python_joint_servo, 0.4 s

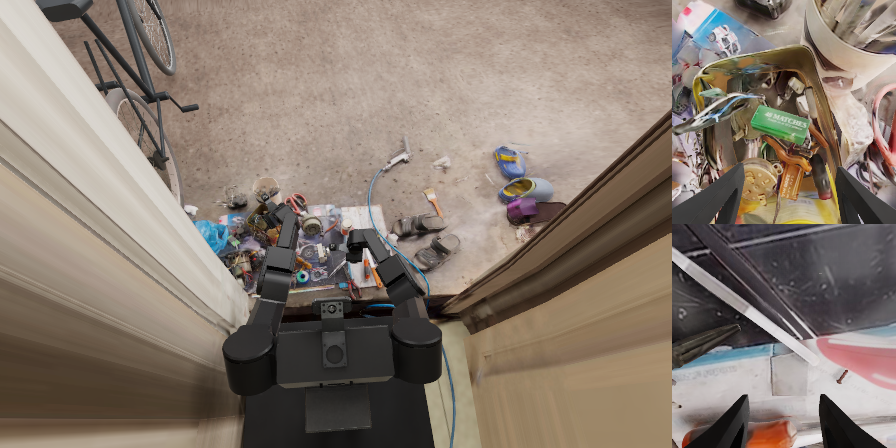R joints -40 9 36 -50 -14 62 73, 477 -106 45, -1 1 -100, 99 -10 -1, 43. L joints 48 3 -13 38 14 49 -48, 646 232 135, 45 36 -82, 63 -77 1, 60. Camera -134 7 1438, 49 -3 -87, -5 -100 0
right.servo_j([-0.694, 0.158, 0.621, -0.875, -0.248, 1.086, 1.274])
right.gripper.move(0.043)
left.servo_j([0.843, 0.060, -0.235, 0.661, 0.238, 0.857, -0.831])
left.gripper.move(0.060)

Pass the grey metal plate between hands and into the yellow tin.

right.servo_j([-0.691, 0.172, 0.616, -0.882, -0.253, 1.079, 1.278])
left.servo_j([0.833, 0.059, -0.246, 0.674, 0.227, 0.862, -0.834])
